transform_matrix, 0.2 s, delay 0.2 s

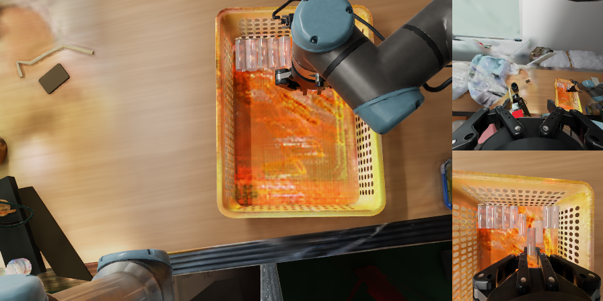R 458 43 49, 1 0 -100, -13 -99 0, 22. L 258 619 707, 47 -4 -88, 0 -100 4, 88. Camera 220 114 906, 17 12 -98, -14 -98 -15
right matrix: 0.992 -0.127 0.006 0.458 -0.127 -0.992 0.004 0.043 0.006 -0.004 -1.000 0.049; gripper: 0.022
left matrix: 0.884 0.000 0.468 0.258 0.020 -0.999 -0.038 0.619 0.468 0.043 -0.883 0.707; gripper: 0.088

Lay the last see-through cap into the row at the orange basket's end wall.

right matrix: 0.992 -0.126 0.005 0.458 -0.126 -0.992 0.003 0.042 0.005 -0.003 -1.000 0.028; gripper: 0.000
